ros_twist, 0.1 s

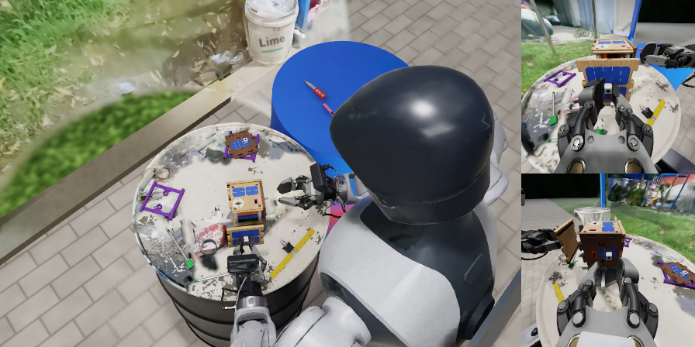R 342 -52 140, 65 76 -1, 76 -65 2, 31. L 313 109 131, 76 -64 0, -64 -76 0, 12. Camera -13 398 1192, 36 -37 -86, -72 -70 0

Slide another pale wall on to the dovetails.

right_twist: {linear: {x: 0.006, y: -0.002, z: 0.021}, angular: {x: 0.00, y: -0.03, z: 0.00}}
right_gripper: {position: 0.032}
left_twist: {linear: {x: 0.000, y: 0.000, z: 0.000}, angular: {x: 0.00, y: 0.00, z: 0.00}}
left_gripper: {position: 0.000}
